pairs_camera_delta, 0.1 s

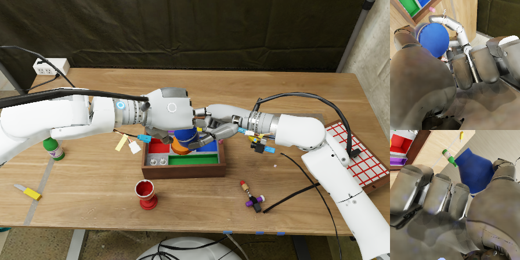R -15 21 718, -76 64 10, 40 58 -71, 51, tips -69 -134 229, -67 -200 230, -31 -147 129, -10 -149 125, 9 -156 118. L -29 -2 695, 7 11 99, 89 -45 -1, 68, tips -59 126 220, -59 207 221, -20 149 122, 1 151 118, 20 157 110. Camera 889, 0 -59 -80

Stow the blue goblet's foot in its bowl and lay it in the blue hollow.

R: position x=+1 y=+1 z=+5 rotation rx=+0.4 ry=+0.9 rz=-0.5 grip=-46 thumb thumb_x=+0 thumb_y=+0 thumb_z=+0 index index_x=+0 index_y=-1 index_z=+0 middle middle_x=+0 middle_y=+0 middle_z=+0 little little_x=+0 little_y=+0 little_z=+0 | L: position x=-4 y=-5 z=-22 rotation rx=+0.4 ry=-0.2 rz=-0.1 grip=+3 index index_x=+0 index_y=-1 index_z=+0 middle middle_x=+0 middle_y=+0 middle_z=+0
